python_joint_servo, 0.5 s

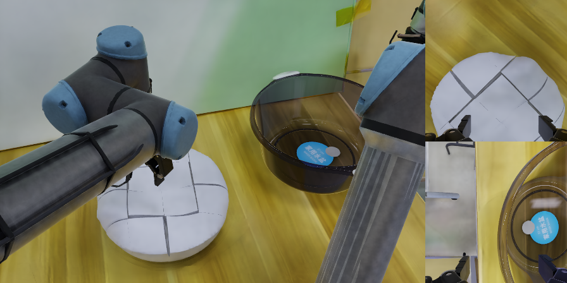R joints 48 -51 57 -87 -81 -43, 644 -657 185, -1 23 -97, 0 97 23, 87. L joints 47 -76 93 -107 -90 6, 511 6 199, 0 0 -100, 76 65 0, 87. Camera -98 16 858, 70 -18 -69, -25 -97 0
right.servo_j([0.829, -0.893, 0.996, -1.515, -1.411, -0.755])
right.gripper.move(0.087)
left.servo_j([0.816, -1.320, 1.630, -1.875, -1.568, 0.106])
left.gripper.move(0.087)

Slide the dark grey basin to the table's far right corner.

right.servo_j([0.822, -0.890, 0.906, -1.433, -1.410, -0.761])
left.servo_j([0.816, -1.343, 1.572, -1.798, -1.568, 0.106])
left.gripper.move(0.088)
